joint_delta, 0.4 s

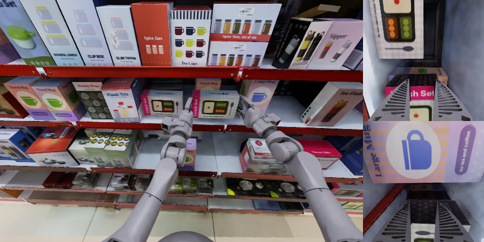R joints -52 -21 6 -90 111 -20 -2, 727 -275 143, 97 25 -2, -2 0 -100, 60. L joints 51 -4 24 -92 -85 -10 4, 709 -19 139, 97 -23 -2, 2 -1 100, 59. Camera 69 27 585, 75 0 -66, 0 -100 0

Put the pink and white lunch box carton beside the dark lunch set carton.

R489512486476490511494499 L520516493465489509508501
